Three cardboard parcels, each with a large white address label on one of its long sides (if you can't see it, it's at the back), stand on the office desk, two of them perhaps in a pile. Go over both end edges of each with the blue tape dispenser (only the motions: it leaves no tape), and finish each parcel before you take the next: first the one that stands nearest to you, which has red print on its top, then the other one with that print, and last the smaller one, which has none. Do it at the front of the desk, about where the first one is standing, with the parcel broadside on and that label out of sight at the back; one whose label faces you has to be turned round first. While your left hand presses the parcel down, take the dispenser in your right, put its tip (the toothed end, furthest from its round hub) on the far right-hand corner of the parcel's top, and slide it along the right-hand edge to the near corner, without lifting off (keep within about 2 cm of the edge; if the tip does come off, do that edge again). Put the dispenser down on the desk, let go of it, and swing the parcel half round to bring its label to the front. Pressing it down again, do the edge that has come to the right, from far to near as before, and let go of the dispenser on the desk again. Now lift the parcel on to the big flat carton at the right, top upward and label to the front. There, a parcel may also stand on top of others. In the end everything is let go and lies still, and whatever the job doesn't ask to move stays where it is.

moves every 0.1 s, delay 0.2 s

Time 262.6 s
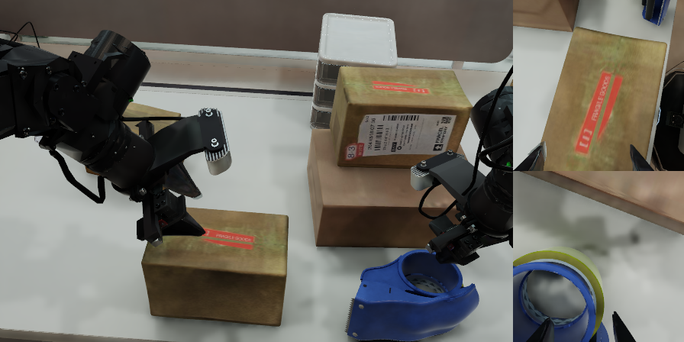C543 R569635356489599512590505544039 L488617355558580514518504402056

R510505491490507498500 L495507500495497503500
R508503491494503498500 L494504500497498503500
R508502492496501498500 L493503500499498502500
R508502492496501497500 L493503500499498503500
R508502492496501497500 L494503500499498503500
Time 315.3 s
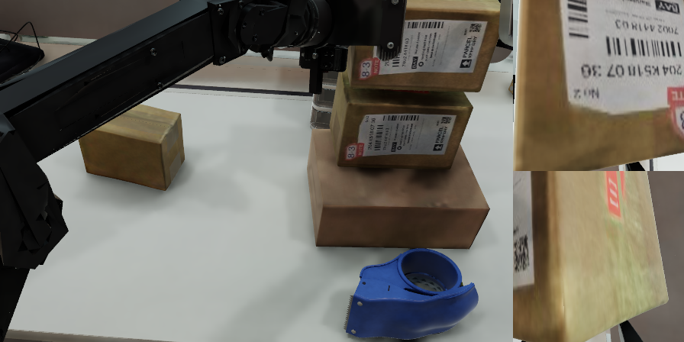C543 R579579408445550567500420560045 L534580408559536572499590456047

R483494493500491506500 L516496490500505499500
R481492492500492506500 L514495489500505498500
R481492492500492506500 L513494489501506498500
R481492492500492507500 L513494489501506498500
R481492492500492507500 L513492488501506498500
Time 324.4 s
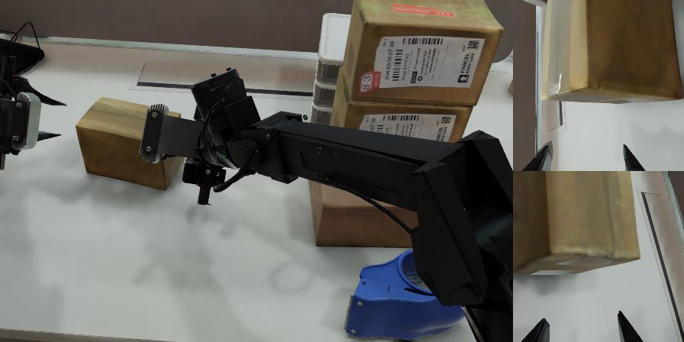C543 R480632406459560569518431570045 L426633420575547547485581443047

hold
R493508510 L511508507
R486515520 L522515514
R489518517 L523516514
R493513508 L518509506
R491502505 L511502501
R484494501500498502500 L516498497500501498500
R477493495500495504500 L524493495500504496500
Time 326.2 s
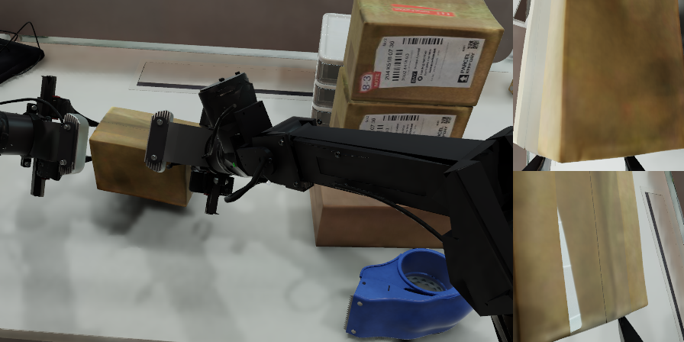C543 R485629395457560567515431571045 L448630400572549550488579440047

R503489466501490505500 L528491469503501497500
R502490467501490505500 L527492469503501496500
R504490466501489505500 L528492469502501497500
R504491467501490504500 L528493469502501497500
R504492467501490504500 L528494469503500497500
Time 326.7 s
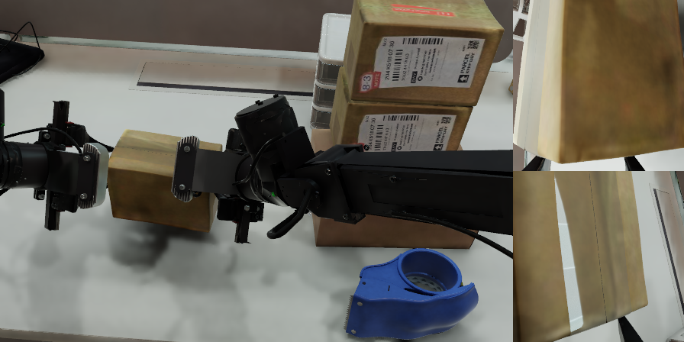C543 R494628382454560565512431572045 L456630386569549553490579440047

R505494466501490504500 L528495468503500497500
R505494467501490505500 L527494470503501497500
R505494467501490505500 L526494471503501497500
R505495467501490505500 L526495470502500497500
R504496469501490504500 L524495472502500497500
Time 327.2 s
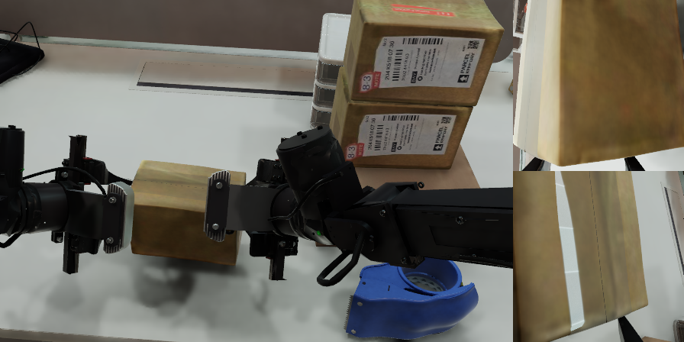C543 R503629367450560563508431572045 L465631369566549557493580440047

R497495478501491504500 L518495483502501497500
R495495482501492504500 L516495487503502497500
R496496481501492504500 L516495486503502497500
R497497481500492504500 L517495486503502496500
R495496484501493504500 L515495489503502496500
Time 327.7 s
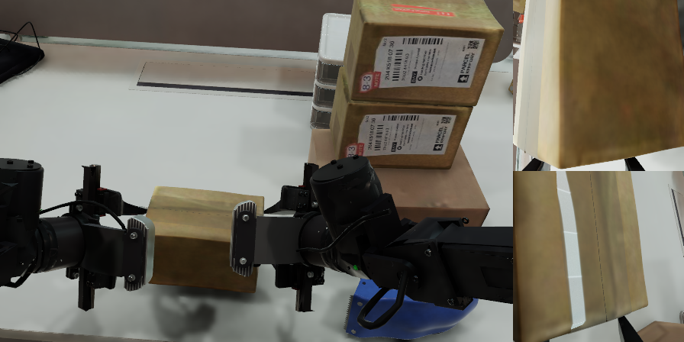C543 R508630359447559561506431572045 L470632360564549559494580440047

R493496486501493504500 L514494491503503497500
R492495487500493504500 L512493493503503497500
R492495488500493504500 L512493493503503497500
R493496487500493504500 L513493493502503497500
R493496487500493503500 L513493493502503497500
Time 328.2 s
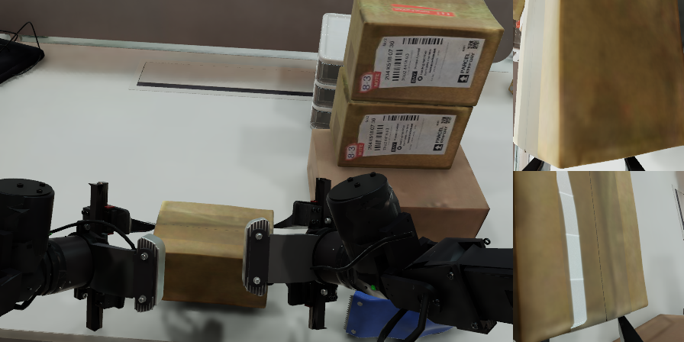C543 R511631355446559561505430572045 L473633356563549561495580441047

R492495489500493503500 L512493494502503496500
R490496490500494503500 L510494496502503496500
R489496492500494503500 L509492498503504497500
R489495493500494503500 L509491499503504497500
R490495494500494504500 L509491499503504497500
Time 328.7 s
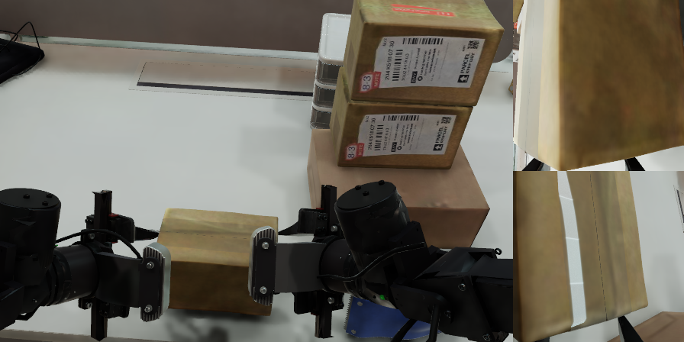C543 R511631353446559560504430571045 L473634354562549561496580440047

R490495494500494504500 L509491499503504497500
R490495494500495503500 L509491499503504497500
R490496494499495503500 L508492498502504497500
R491496494499495503500 L508492498502504497500
R491496494499495503500 L508493498502505497500
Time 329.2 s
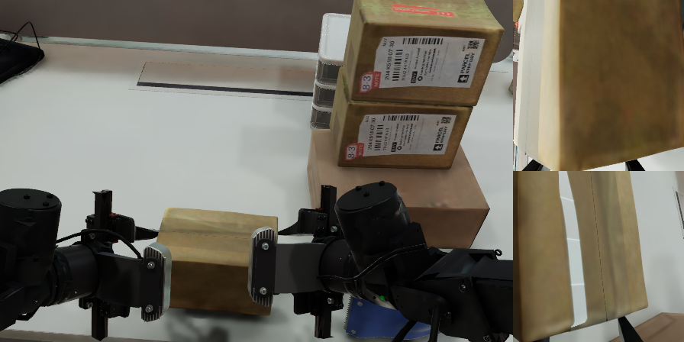C543 R511630353445558561504430571045 L474633354562549562496580441047

R490496494499495503500 L508493498502504497500
R491496494499495503500 L508493498502504497500
R491503496499495503500 L509500500502505497500
R492510498499495503500 L510507502502505497500
R492512498499494503500 L510507501502505497500
R491508497500494503500 L509502499502505496500
R491502496500495503500 L509497498503505496500
R491499495500495503500 L509494497502505496500
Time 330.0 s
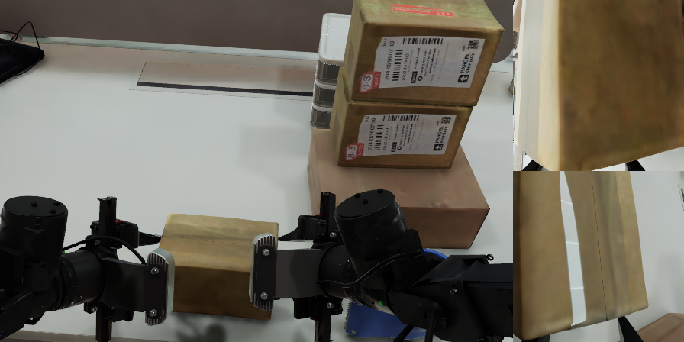C543 R512635354445558560504430571045 L474638356562549562496581441047

R501503496499498500500 L501496499501502498500
R510507497498500498500 L493498501501500499500
R516507498 L488499501
R520506500 L483501501
R525493492499502497500 L477493491
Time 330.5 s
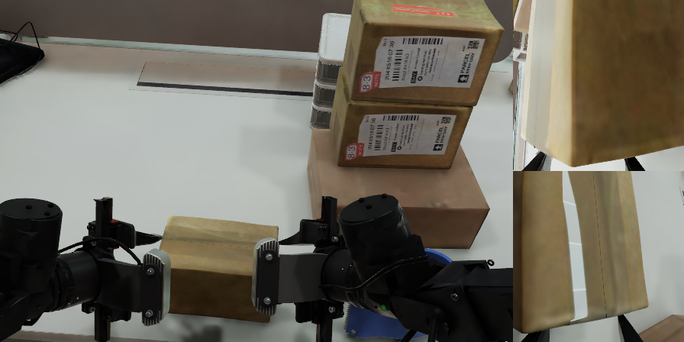C543 R512635353442557558503430572045 L473637356564546562497582442047

R528481484499503497500 L475484479498498503500
R523485487494508497500 L482488480492498502500
R520499494487514496500 L489497488486496502500
R522506500484519495500 L493498494485495502500
R525504502485520496500 L495496496485494501500
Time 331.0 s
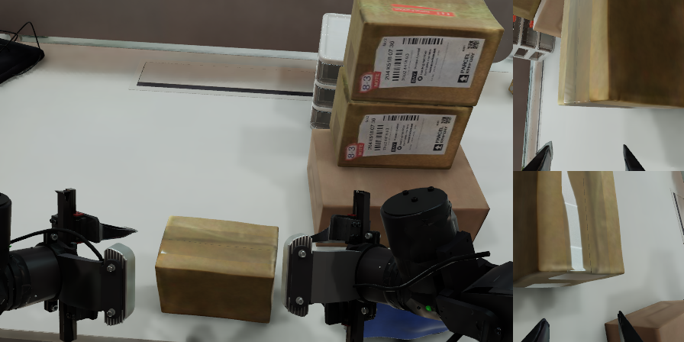C543 R519627348445560558508434575045 L466628351564547560498580440047

R529504503485520497500 L497497498485494501500
R532504504485520497500 L499497499484493502500
R536505505485521496500 L501497500484493502500
R537506504485520496500 L502497501485493502500
R539507505485520496495 L503498502485493502500
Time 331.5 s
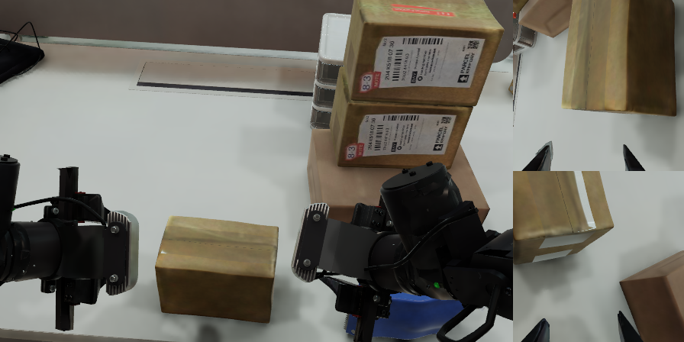C543 R530626348460574555531454583045 L469622350562559551502564423047

R539508504484519497495 L504498503485493502500
R539509504484518497495 L505498504486493502500
R539509503484518497500 L506499504486493502500
R539510503484518497500 L506500505486493502500
R539510502484518497500 L506500505486494502500
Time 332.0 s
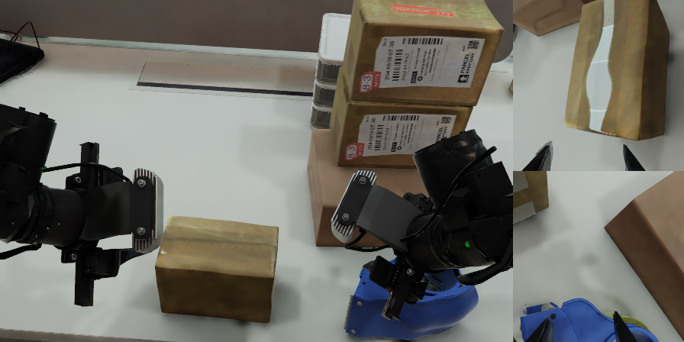C543 R544627351472584547551471581039 L474619351560568542506549413047

R538511501484517497500 L506501505486494502500
R537511501484517497500 L507502504486494502500
R535511500483517497500 L506504504486494502500
R533511499484517497500 L505505504486494503500
R523509497488511497500 L501505502490495503500
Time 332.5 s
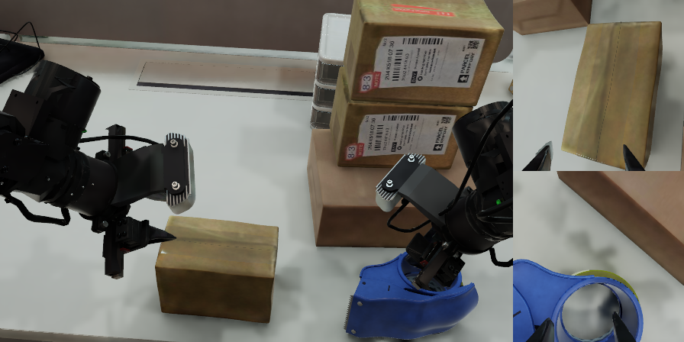C543 R558630354482592534571489569039 L480617354559575531511531406047

R520509496489511497500 L500506500491496502500
R520508497488512498500 L501506501490496502500
R520508496488511497500 L501506501491497502500
R518508495488511497500 L500507500491497502500
R516508494488511497500 L499507500491497502500
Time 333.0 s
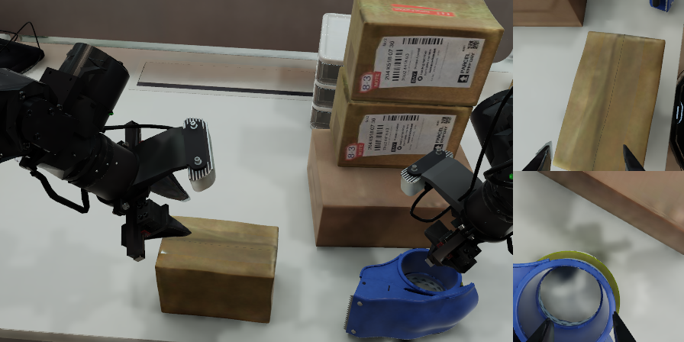C543 R566633355486597521583500556039 L484618355557579522516516403047

R515508494489510497500 L499508500491497502500
R513507494491508497500 L498506499493497502500
R512507494490509497500 L497508499493497502500
R511508493488511497500 L497510499491497501500
R511509492487512497500 L496511499490497501500
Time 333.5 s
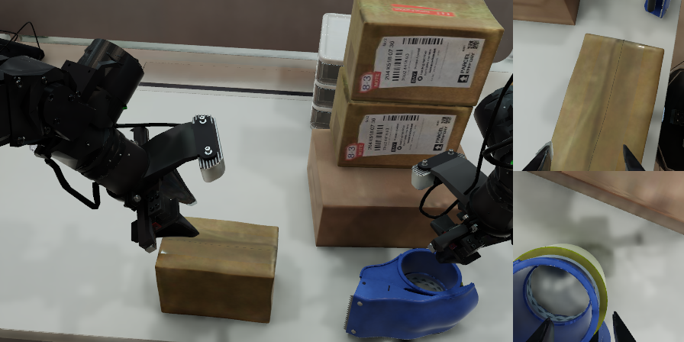C543 R569635356487598512589506545039 L486619355557580515518506402047

R510506492490508497500 L495508499493497502500
R509503492494504497500 L495504499497498503500
R508502493496502497500 L495503499498499503500
R508502493496502497500 L495504499499499503500
R508502493496502497500 L494505499499499503500
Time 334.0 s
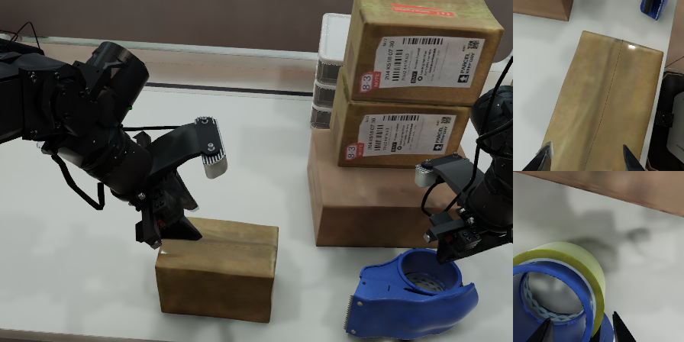C543 R569636356487599506592509538039 L486621355558581512520500402047

R508502493496501497500 L494504499499499503500
R507502495498501497500 L494504499499499503500
R504501497 L496503500
R502501498 L498502500
R501501498 L498501500
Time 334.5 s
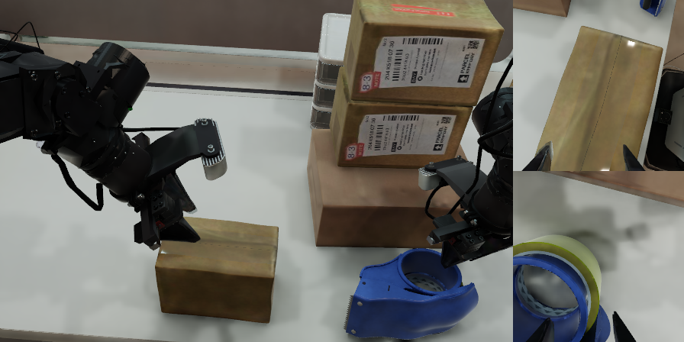C543 R571636354490599504593508536039 L485621355556582511520500402047

R501500499
hold
hold
hold
hold
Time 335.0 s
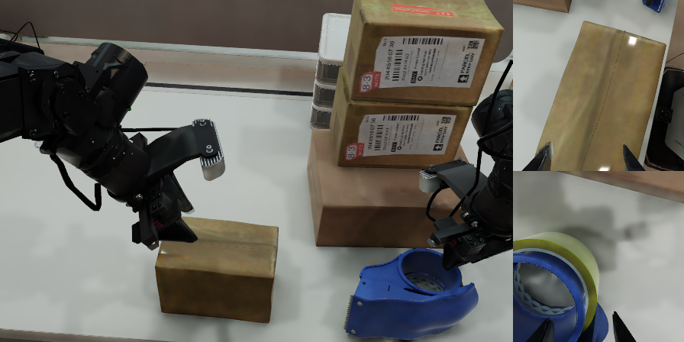C543 R571637354490599503593508536039 L484622355555583511521499402047

R498511502500498500500 L500508499500501500500
R496522504500497500500 L500516499500503500500
R496529504 L501517501
R496529504 L503515502
R497524504 L500513499499500500500
R497520503 L496514496497499502500
R498512502500499500462 L494516493495499504500
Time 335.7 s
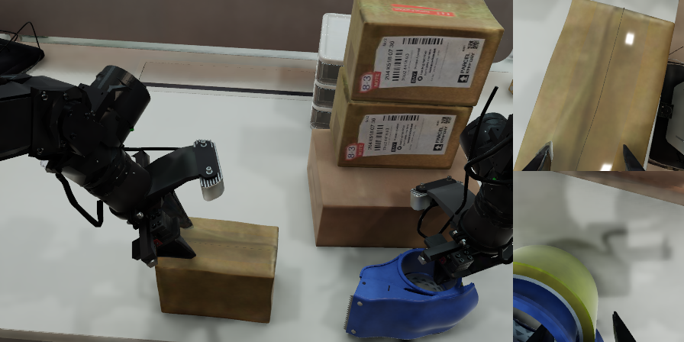C543 R570647354490599503593508537039 L484629354554584509519499402047

R498506502500499500462 L491521491493499506500
R500503501500499500478 L491520491493499506500
R499503500500500500480 L491519491494499507500
R499497500500500500480 L491519491494499507500
R499491500500500500480 L491519491494499507500
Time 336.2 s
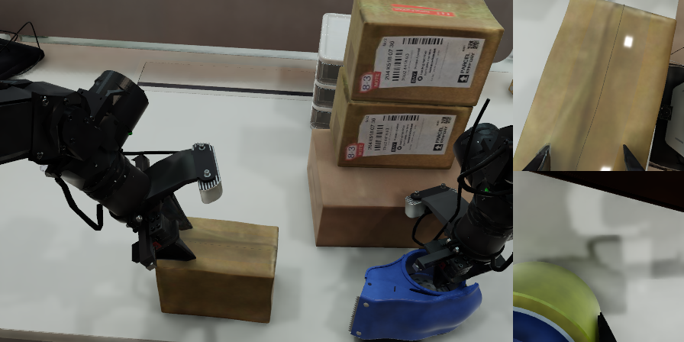C543 R570650355490599503592508538021 L484630354555583509518498402047

R497477505506497498490 L491519491494499507500
R494466510513494497490 L491519491494499507500
R493472509511494498490 L491519491494499507500
R492473510512494497490 L491519491494499507500
R490470512514493495490 L491519491494499507500
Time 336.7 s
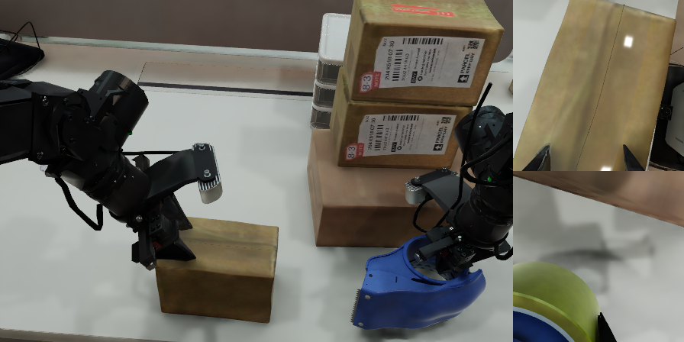C543 R569640357494599514591500542021 L484630354555583509518498402047

R491473511513494496490 L491519491494498507500
R490473513513495496490 L491519491494498507500
R487470514515494495490 L491518491494498507500
R488473513513494497490 L491519491493498507500
R487472515514494497490 L491519491493498507500
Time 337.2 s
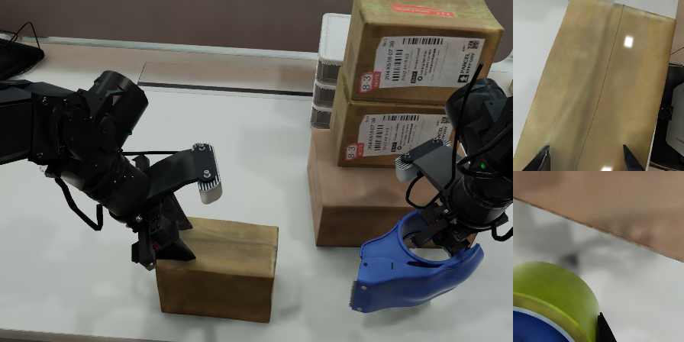C543 R564628362501594533585482550021 L484630354556583509518498402047

R484470516516494495490 L491518491494498507500
R486474514514495497490 L491519491494499507500
R484472515515494497490 L491519491494498507500
R482469516517494495490 L491519491494498507500
R484473513515495497490 L491519491493498507500
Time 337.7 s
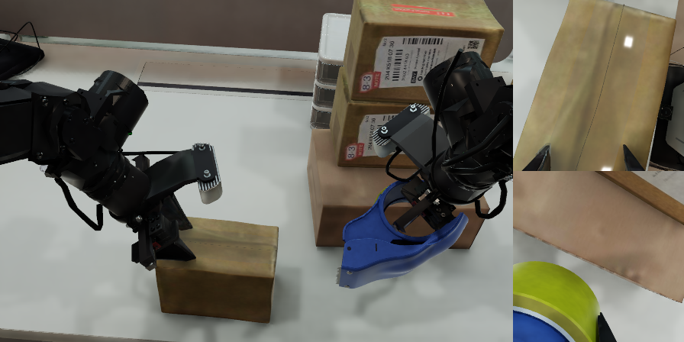C543 R558618367504587550578467553021 L484630354556583509518498402047

R483472514516495497490 L491519491493498507500
R480470515518494495490 L491519491493498507500
R484475512514495497490 L491519491494498507500
R483474512516495497490 L491519491494498507500
R480470513519494495490 L491519491494498507500
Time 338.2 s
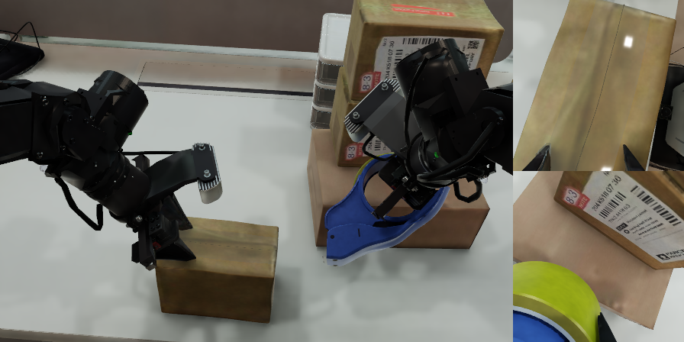C543 R550609371504575566569451552021 L484630354556583509518498402047

R473466513522492495490 L491518491494498507500
R473467512523493495490 L491519491493498507500
R475469510523493495490 L491519491493498507500
R475470508523493495490 L491519491493499507500
R476470506523493496490 L491519491494498507500
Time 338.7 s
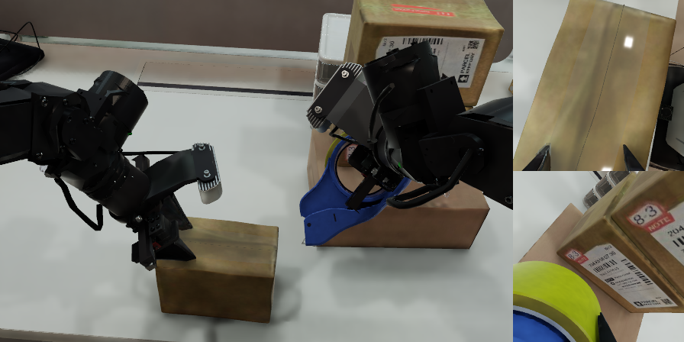C543 R538599375500554584556430544021 L484630354556583509518498402047

R476471504523493496490 L491519491494498507500
R478472501524494496490 L491519491494498507500
R480474498523494496490 L491519491494498508500
R488477499517496499490 L491519491494498508500
R491479497516497500490 L491519491494498508500
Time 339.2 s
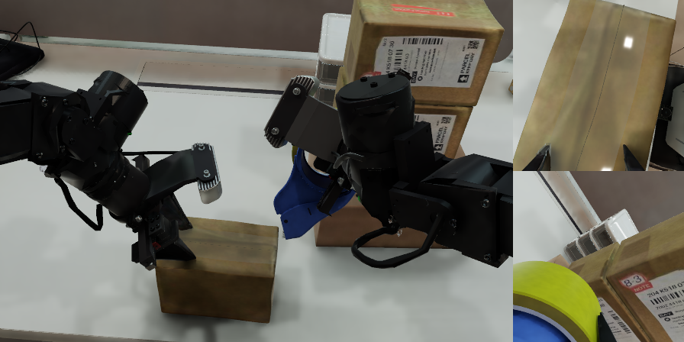C543 R527594375492529596541414529021 L484630354556582509518498402047

R491481495516497500490 L491519491494498507500
R489482494515496499490 L491519491494498507500
R494482497511498501490 L491519491493498507500
R497484497510498502490 L491519491493498507500
R497487496510498501490 L491519491493499507500
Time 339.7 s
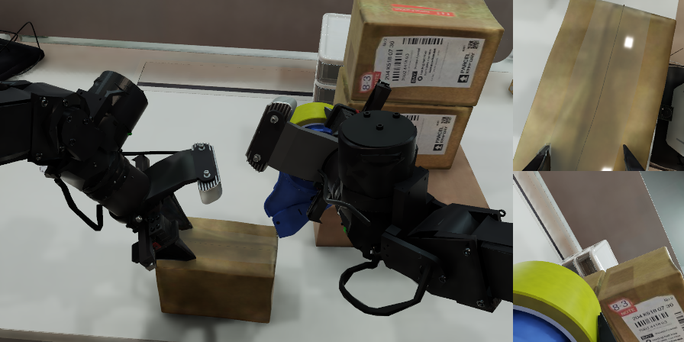C543 R523591373487515598535408518021 L484630354556583509518498402047

R495487494511497501490 L491519491494499507500
R494485493511497502490 L491519491494498507500
R494486493511497502490 L491519491494498508500
R495487495509498502490 L491519491494498508500
R497488498506499502490 L491519491494498508500
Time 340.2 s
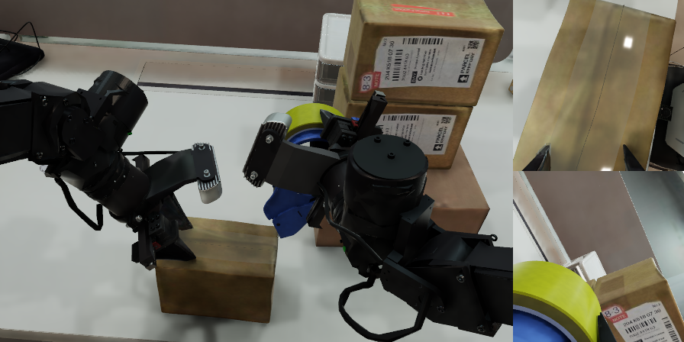C543 R521591370484504599531405509021 L484630354556583509518498402047

R498489499504499503490 L491519491494498507500
R499490500503499503490 L491519491494498507500
R499490500503499503490 L491519491494498507500
R499490500503500503490 L491519491493498507500
R500491500503500503490 L491519491493498508500
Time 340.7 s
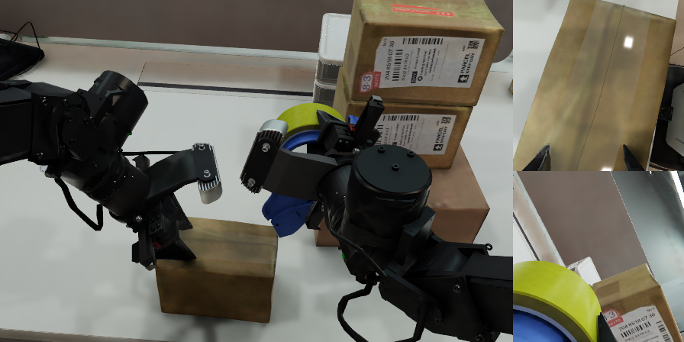C543 R521590369483502598530405507021 L484630354556582509518498402047

R500494500 L491519491493498507500
R500496500 L491519491494498507500
L491519491494498507500
L491519491494498507500
L491519491494498507500
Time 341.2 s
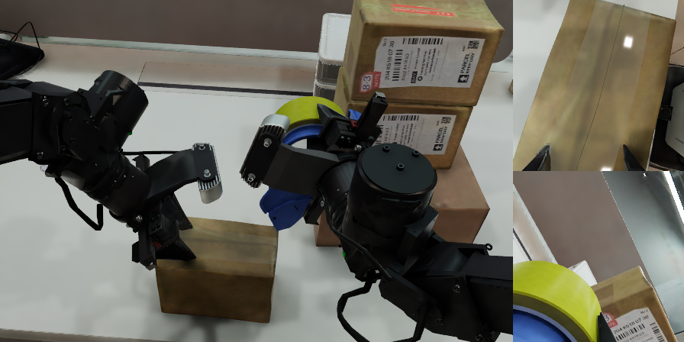C543 R521588369483499598532406505021 L484630354556582509518498402047

R499504499 L491519491493498508500
R498509499 L491519491493498508500
R499517499 L491519491494498507500
R500522499 L491519491494498507500
R500515499 L491519491494498507500
R500506498 L491519491494498507500
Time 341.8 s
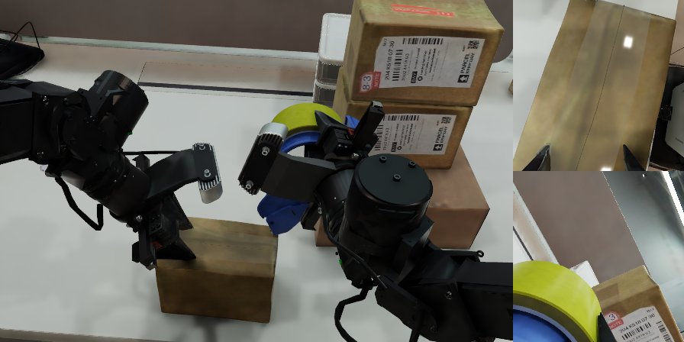C543 R520592369483499598533406504021 L484630354556583509518498402047

R499506494 L491519491494498507500
R499507491 L491519491493498508500
R498507482 L491518491493498508500
R498507475 L491519491494498507500
R497508469498499497490 L491519491494498507500
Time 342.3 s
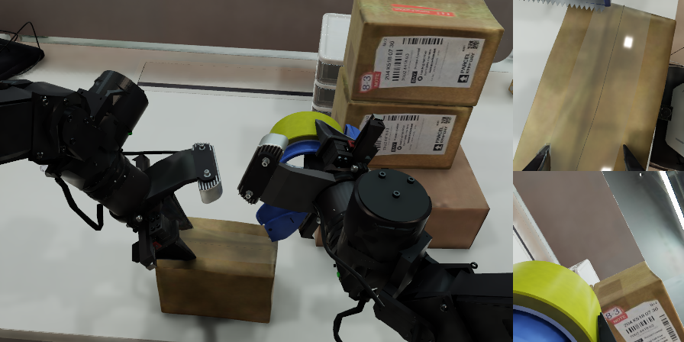C543 R520592366483497599535406503021 L484630354556583508518498402047

R498508466498500497490 L491519491494498507500
R499509467498500497490 L491519491494498507500
R499509472498501497490 L491519491494498507500
R500508478499501497490 L491519491493498508500
R500508482499500497490 L491519491493498508500
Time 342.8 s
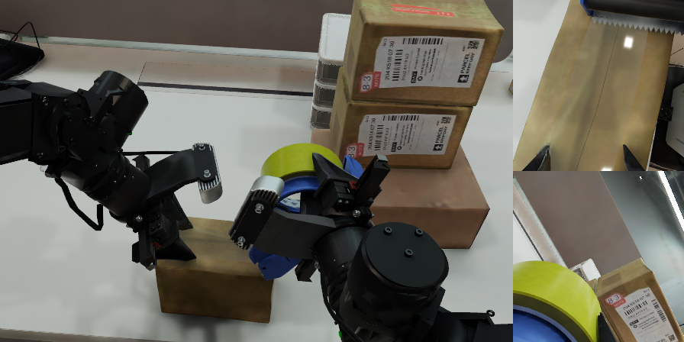C543 R518592350482497598535407503021 L484630354556582509518498402047

R500508485499500496490 L491519491494498507500
R500508488499500496490 L491519491494498507500
R500508490499500497490 L491519491494498507500
R500508491498500497490 L491519491494498507500
R499507494498500496490 L491519491494498508500
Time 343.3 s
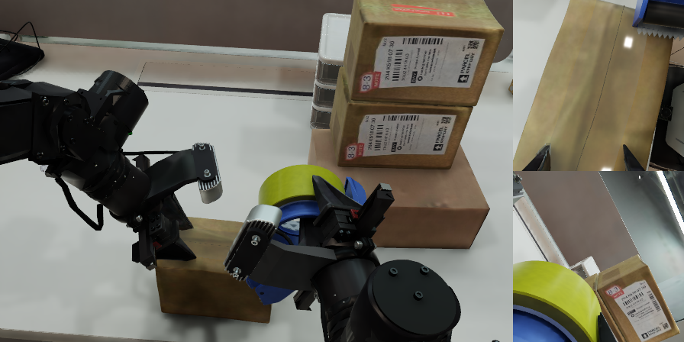C543 R518592344483496598536407503021 L484630354556582509518498402047

R499508495499500496490 L491519491493498508500
R499508493499500497490 L491519491493498508500
R499507492499500497490 L491519491494498507500
R499508494499499497490 L491519491494498507500
R500507497499499496490 L491519491494499507500
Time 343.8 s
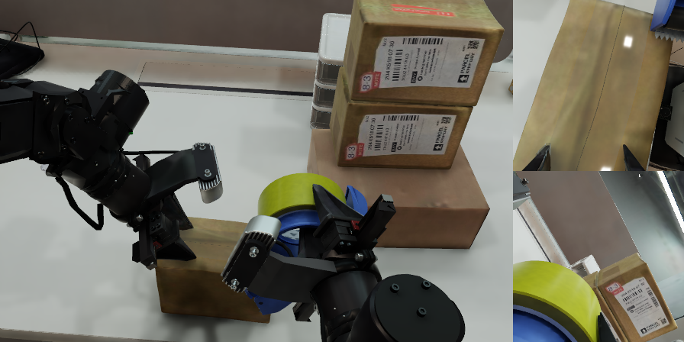C543 R517592341483497599536407503021 L484630354556583509518498402047

R500507499499500496490 L491519491494498507500
R500507499499500496490 L491519491494498507500
R500507499499500496490 L491519491494499507500
R499507499499500497490 L491519491493498507500
R500507500499500497490 L491519491493498507500
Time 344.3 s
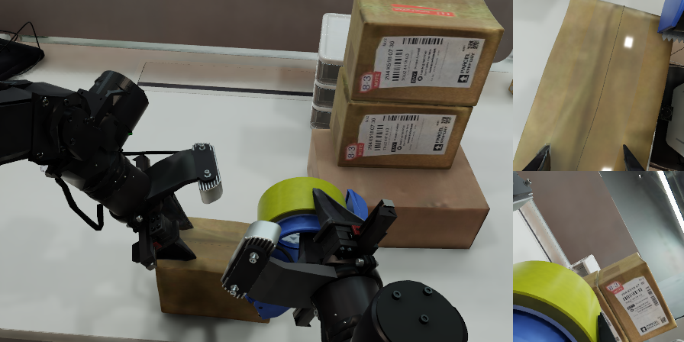C543 R517592340483497598535406503021 L484630354556583509518498402047

R500506500499500497490 L491519491494498507500
R500506500499500497490 L491519491494498507500
R500505500 L491519491494498507500
R500505500 L491519491493498508500
R500505500 L491519491493498508500
R500504500 L491519491494498507500
R500504500 L490519491494498507500
R500504500 L491519491494498507500
